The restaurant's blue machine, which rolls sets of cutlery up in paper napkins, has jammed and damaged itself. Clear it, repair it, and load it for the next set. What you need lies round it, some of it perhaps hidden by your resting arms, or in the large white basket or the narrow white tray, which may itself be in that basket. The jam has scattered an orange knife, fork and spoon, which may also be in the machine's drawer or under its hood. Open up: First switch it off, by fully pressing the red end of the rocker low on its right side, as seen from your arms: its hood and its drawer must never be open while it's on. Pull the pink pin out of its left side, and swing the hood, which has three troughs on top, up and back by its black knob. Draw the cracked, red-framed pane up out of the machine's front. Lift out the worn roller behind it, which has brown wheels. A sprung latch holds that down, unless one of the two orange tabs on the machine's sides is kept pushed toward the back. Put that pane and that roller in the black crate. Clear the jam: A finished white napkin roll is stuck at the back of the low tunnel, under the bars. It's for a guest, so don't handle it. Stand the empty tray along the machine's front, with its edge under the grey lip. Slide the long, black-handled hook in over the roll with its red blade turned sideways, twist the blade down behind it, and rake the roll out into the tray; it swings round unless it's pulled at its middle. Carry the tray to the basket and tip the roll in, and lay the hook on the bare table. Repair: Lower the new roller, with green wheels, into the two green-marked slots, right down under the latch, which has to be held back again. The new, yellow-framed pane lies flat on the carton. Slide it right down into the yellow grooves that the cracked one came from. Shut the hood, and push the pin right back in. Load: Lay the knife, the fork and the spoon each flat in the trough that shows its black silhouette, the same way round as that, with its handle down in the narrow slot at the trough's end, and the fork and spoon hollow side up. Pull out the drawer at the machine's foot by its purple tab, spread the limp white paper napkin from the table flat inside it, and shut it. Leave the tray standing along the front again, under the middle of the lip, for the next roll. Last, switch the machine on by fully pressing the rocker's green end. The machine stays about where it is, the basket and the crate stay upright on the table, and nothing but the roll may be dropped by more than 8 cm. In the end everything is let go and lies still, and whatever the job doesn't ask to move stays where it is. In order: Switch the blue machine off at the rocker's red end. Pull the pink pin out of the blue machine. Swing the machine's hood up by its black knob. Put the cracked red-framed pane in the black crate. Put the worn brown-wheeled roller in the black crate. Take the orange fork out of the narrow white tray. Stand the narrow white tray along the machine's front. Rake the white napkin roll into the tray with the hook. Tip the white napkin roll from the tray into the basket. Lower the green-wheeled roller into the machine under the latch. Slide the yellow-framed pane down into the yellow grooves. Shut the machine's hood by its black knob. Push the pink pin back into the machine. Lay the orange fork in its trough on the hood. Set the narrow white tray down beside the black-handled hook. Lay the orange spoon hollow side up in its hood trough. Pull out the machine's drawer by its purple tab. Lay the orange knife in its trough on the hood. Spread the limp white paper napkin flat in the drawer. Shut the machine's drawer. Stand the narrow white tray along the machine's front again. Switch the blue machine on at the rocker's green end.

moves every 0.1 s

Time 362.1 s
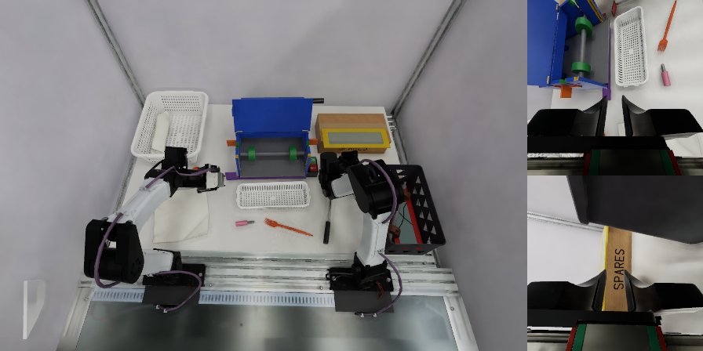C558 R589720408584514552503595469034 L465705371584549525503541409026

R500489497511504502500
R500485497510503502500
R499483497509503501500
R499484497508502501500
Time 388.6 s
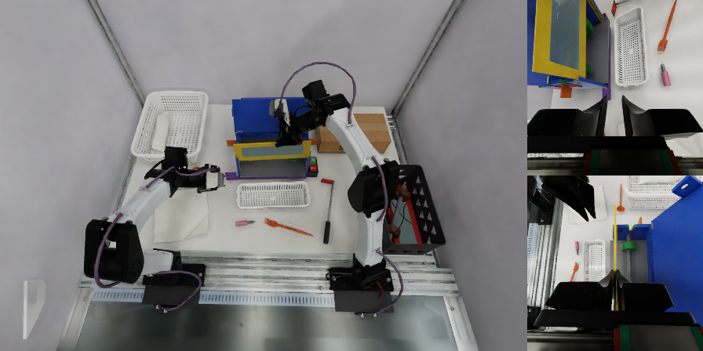C558 R507682394417555498498501600004 L465705371584549525503541409026

R501499498502500504497
R501494497503500504497
R501490497503500503497
R501487497504500502497
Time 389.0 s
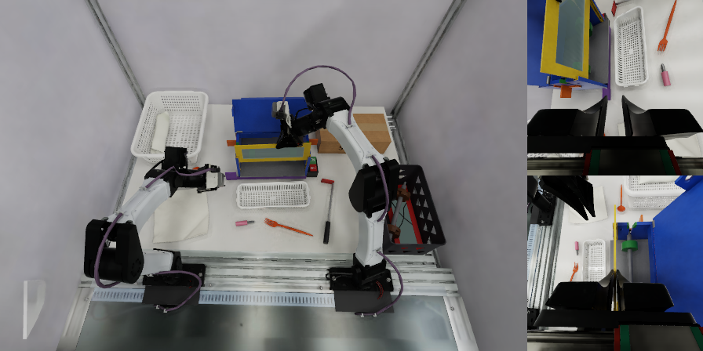C558 R507685394415553497498503600004 L465705371584549525503541409026

R501487497504500502497
R501487497504500502497
R501487497504500502497
R500487497504500501497
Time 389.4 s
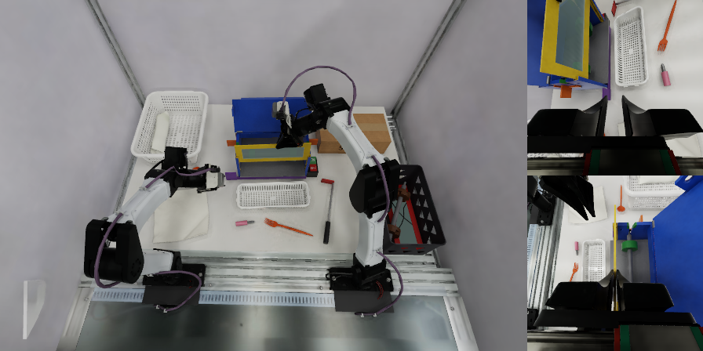C558 R507685394415553497498502600004 L465705371584549525503541409026

R500487497503500501497
R500490498
R501496499
hold
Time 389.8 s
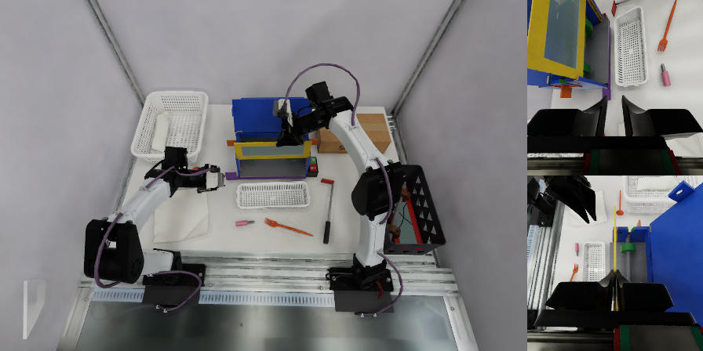C558 R507681394414552499498499600004 L465705371584549525503541409026

R500503501
R500503501
R500503501
R500503500
R500503501
R500503500
R500503500
R500503500
R500503501
R500503501
R500503501
R500502500
R500502500
R500502500
R501504501500500500507
R502506501
R503508501499500502500
R504512502
R503516501
R502517500500499503500
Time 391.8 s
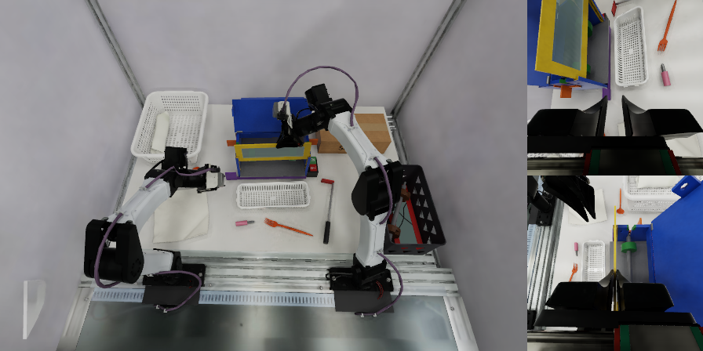C558 R507684394414552498498500600004 L465705371584549525503541409026

R502518500500499503500
R502516499501499504500
R502514499501499504500
R502515499501499503500
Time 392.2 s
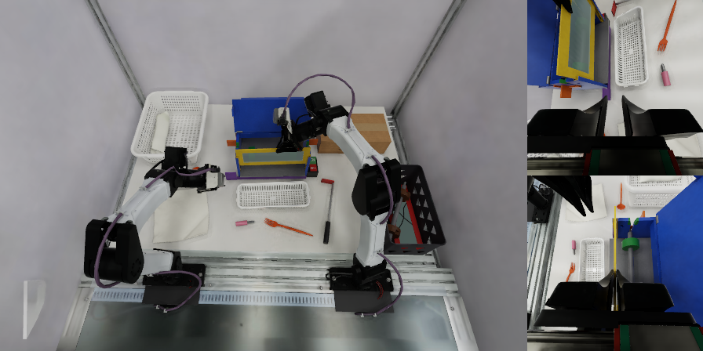C558 R507691394414551498498501600004 L465705371584549525503541409026

R501515499502499503500
R501517498502499502500
R501512498502499502500
R502510499502500502500
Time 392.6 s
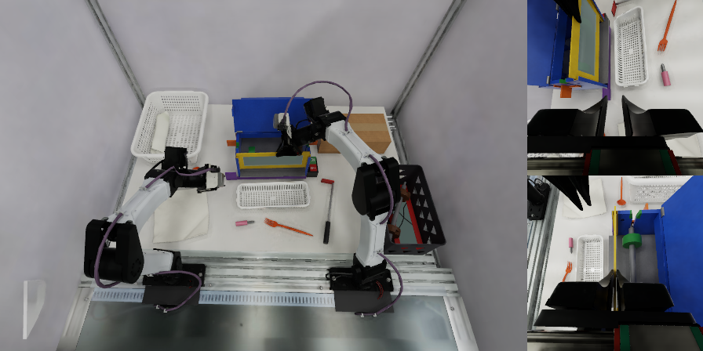C558 R508697394414551497498502600004 L465705371584549525503541409026

R502508499502500502500
R502510499502500502500
R501506499
R502505499
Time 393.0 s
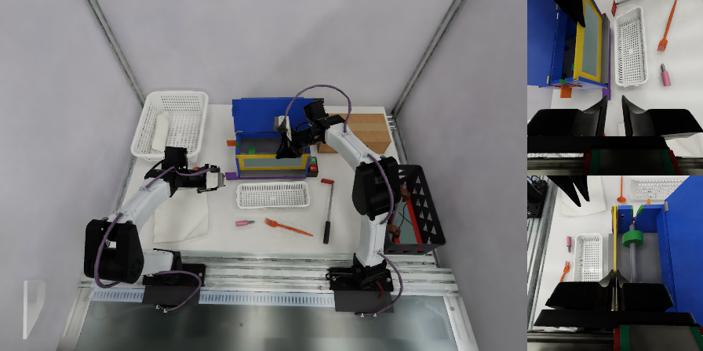C558 R508700394414551497498501600004 L465705371584549525503541409026

R502505499
R502507499
R502508499
R502507499
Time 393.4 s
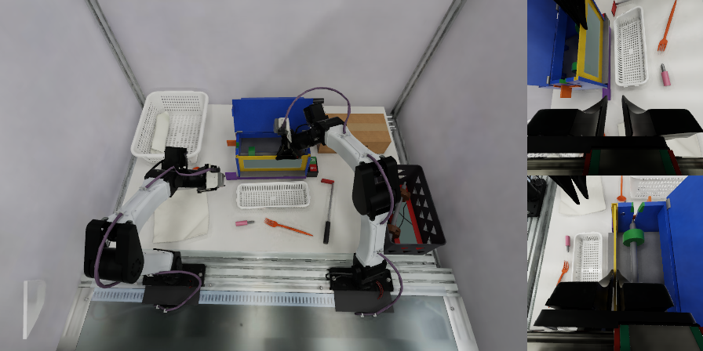C558 R508702394413550498498501600004 L465705371584549525503541409026

R502505499
R502505499
R502505499
R502505499
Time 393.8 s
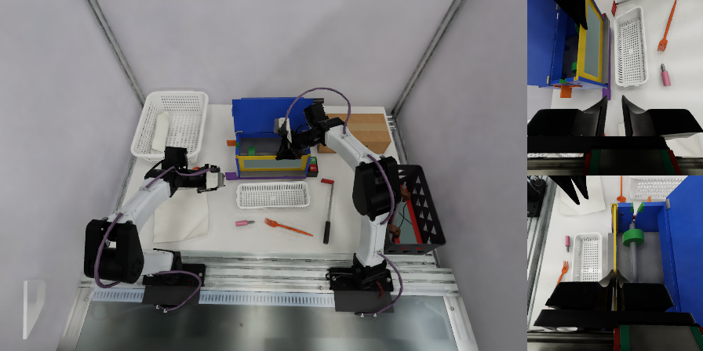C558 R508702394413550498498501600004 L465705371584549525503541409026

R502505499
R502505500
R502505500
R502505500
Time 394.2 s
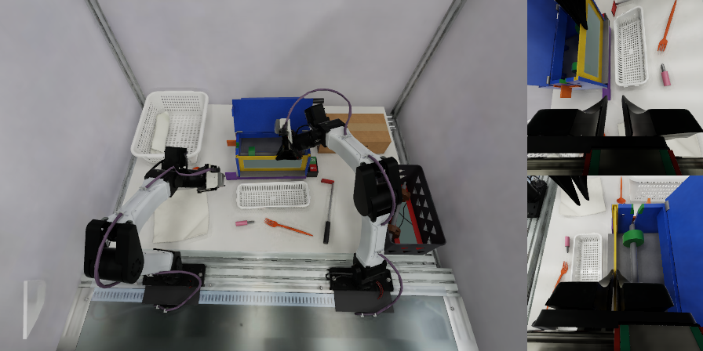C558 R508702394412548498498500600004 L465705371584549525503541409026

R502505500
R502505500
R502505500
R502505500500500498522 L505501493497499504500
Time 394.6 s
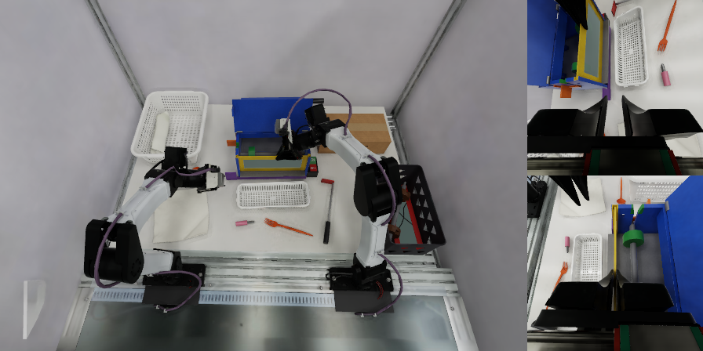C558 R508702394412548498498500600006 L465705371584549525503540409026

R502505500500500498522 L511502486495498507500
R502489501500500498517 L514506478491496512506
R502471502 L513508474488494515506
R501466502500501499500 L505509480488492514500
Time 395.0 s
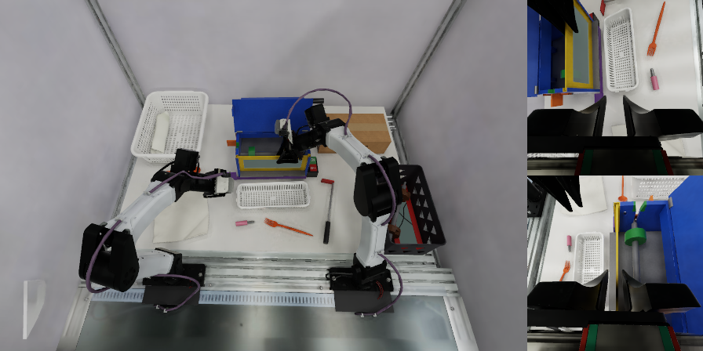C558 R508702393413549497498502600025 L471706365580556520498536407031

R504459507496505503500 L500513480487490517500
R509462506489510505500 L498513480487489519500
R513466507483514508500 L501514477486490521500
R516467510481517510500 L502516475486489521500
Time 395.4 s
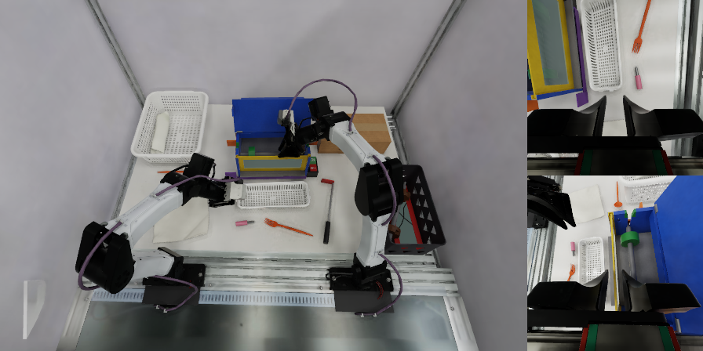C558 R511695395412548501506510599025 L474712356568572514497522402031

R515467510480518512500 L502521475485488522506
R512465510481517514500 L504526474484488523506
R510466508481517515500 L507528475485488523506
R510467507482516515500 L509528476486488523500
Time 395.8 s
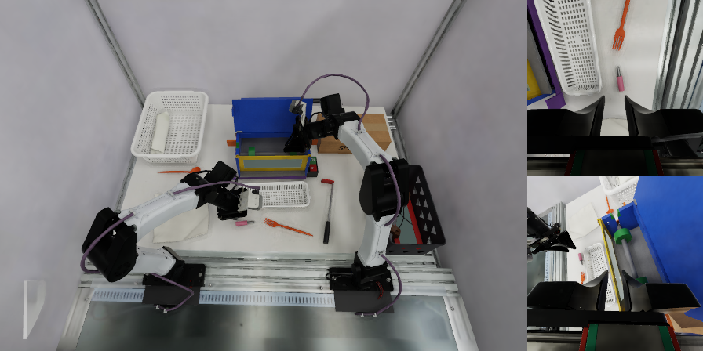C558 R516692399410542509523530593025 L478720345550586503498504400038

R507470505487512512500 L505519485491489517500
R507469506488512512500 L501508496496490511500
R508468507487513513500 L497499504500492505500
R511468508484515514500 L498494507502494503500
